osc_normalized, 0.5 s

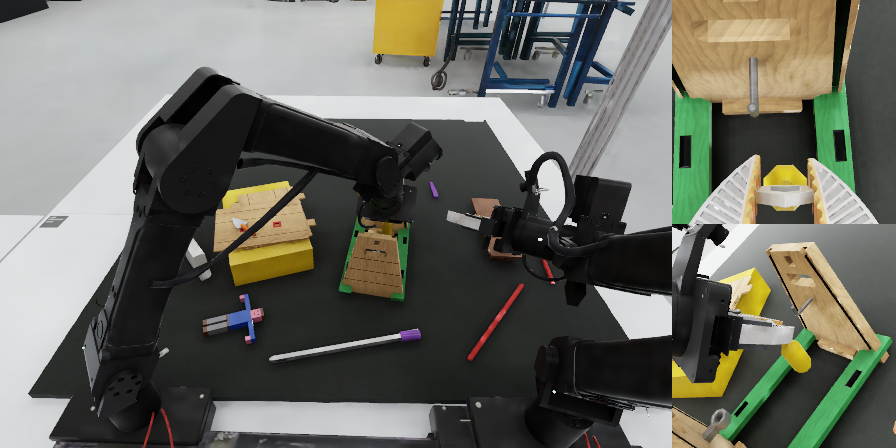R 277 -211 168, 68 69 -26, 52 -70 -49, 89. L 368 -88 103, 59 -15 -79, -20 -98 4, 19. Camera -208 -4 563, 76 3 -65, 4 -100 0

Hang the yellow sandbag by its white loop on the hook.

[0.010, -0.006, 0.004, -0.012, -0.001, -0.002, -1.00, 0.030, -0.004, -0.005, 0.003, 0.005, 0.005, 1.00]
